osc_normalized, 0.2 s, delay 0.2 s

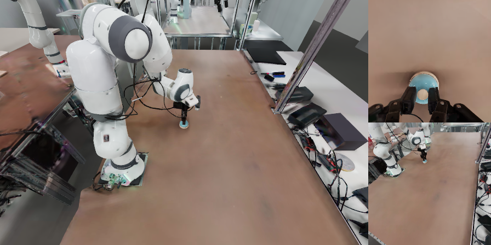R 277 342 46, 0 0 -100, -8 -100 0, 20. Camera 294 -375 776, -2 69 -72, 100 3 0

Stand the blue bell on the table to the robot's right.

[0.022, -0.057, 0.114, 0.002, 0.000, -0.004, 1.00]
